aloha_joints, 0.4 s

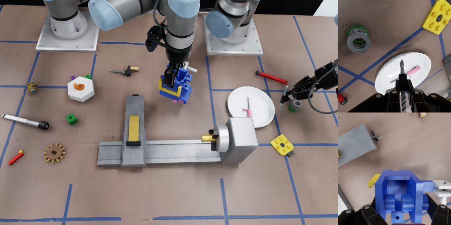R joints 129 -75 102 -118 -90 153, 365 81 141, 0 0 -100, -91 41 0, 77. L joints -40 -99 -119 -80 66 2, 409 485 98, 3 -58 -81, 80 -47 37, 15. Camera 869 17 792, -49 6 -87, 2 100 5
[-0.701, -1.722, -2.071, -1.403, 1.155, 0.039, 0.17, 2.243, -1.304, 1.773, -2.054, -1.578, 2.664, 0.88]

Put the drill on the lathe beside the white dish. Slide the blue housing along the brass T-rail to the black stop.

[-0.757, -1.676, -2.146, -1.295, 1.140, 0.185, 0.00, 2.212, -1.327, 1.799, -2.063, -1.575, 2.410, 0.42]
